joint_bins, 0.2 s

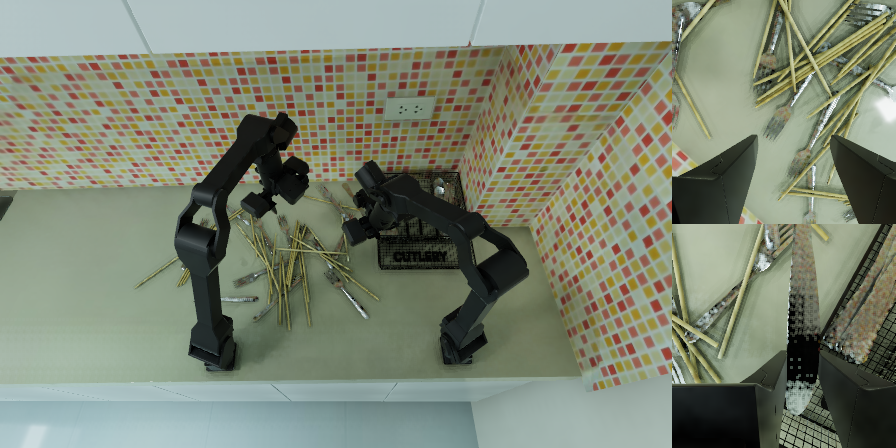R joints 31 94 67 -48 1 5, 297 -105 89, 23 12 -97, 43 -90 -1, 16. L joints -22 115 110 -87 3 107, 344 135 156, -4 -3 -100, -78 63 1, 49. Camera -192 -15 896, 54 1 -84, -2 -100 -3

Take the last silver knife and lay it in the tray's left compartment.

108 144 140 124 137 163 0 141 117 118 125 127 141 149
